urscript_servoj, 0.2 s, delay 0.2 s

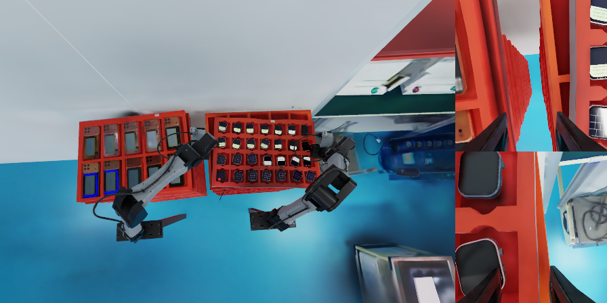R joints -47 118 68 -21 -23 -37, 335 -571 -18, 49 5 -87, -9 -99 -11, 44. L joints -48 118 100 -57 -19 -40, 344 5 106, 41 2 -91, -8 -99 -6, 43. Camera 100 -109 1063, 22 -1 -97, -7 -100 0
servoj([-0.8152, 2.0632, 1.1838, -0.3688, -0.4016, -0.6377]) # right
rq_move(140) # right
servoj([-0.8438, 2.0541, 1.7442, -0.9906, -0.3240, -0.7000]) # left
rq_move(143) # left

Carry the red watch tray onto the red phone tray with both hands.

servoj([-1.0269, 2.2182, 1.8668, -0.9649, -0.4571, -0.8571]) # left
rq_move(141) # left
